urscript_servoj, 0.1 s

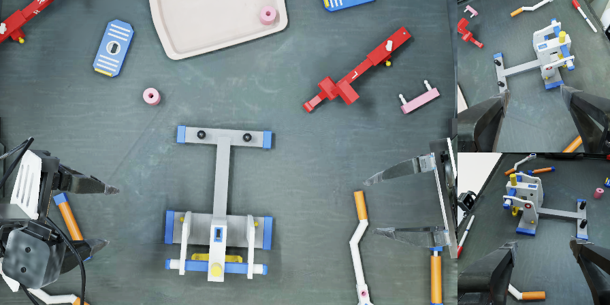R joints 6 -56 74 31 5 -31, -46 -206 184, -16 91 -39, 98 17 -1, 58. L joints -15 -36 42 13 36 -5, -54 150 243, -7 -75 -66, -96 24 -17, 58. Camera 3 6 871, 3 -2 -100, 0 -100 2
servoj([0.1055, -0.9843, 1.2946, 0.5472, 0.0876, -0.5457]) # right
rq_move(4) # right
servoj([-0.2682, -0.6204, 0.7363, 0.2346, 0.6267, -0.0836]) # left
rq_move(4) # left

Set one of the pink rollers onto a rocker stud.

servoj([0.1036, -0.9843, 1.2946, 0.5645, 0.0885, -0.5631]) # right
rq_move(0) # right
servoj([-0.2506, -0.8147, 1.0038, 0.2742, 0.4159, -0.1955]) # left
rq_move(1) # left
